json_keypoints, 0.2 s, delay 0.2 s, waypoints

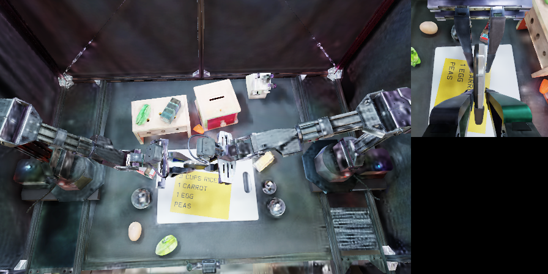R -32 -1 185, 3 58 -82, 100 -4 0, 13. L -29 43 179, -6 -98 -20, 100 -6 0, 14. Camera -274 16 972, 40 -2 -92, -3 -100 1
{"right": {"points": [-34.8, -70.7, 283.3, -48.4, -0.7, 185.3, -15.1, -2.1, 185.3]}, "left": {"points": [-21.8, 160.3, 202.3, -11.7, 41.8, 178.6, -46.1, 43.9, 178.6]}}

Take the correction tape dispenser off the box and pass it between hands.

{"right": {"points": [-34.7, -70.9, 283.1, -67.6, 0.1, 185.2, 4.9, -2.9, 185.4]}, "left": {"points": [-21.8, 160.4, 203.8, -18.9, 42.3, 180.6, -38.9, 43.5, 180.6]}}
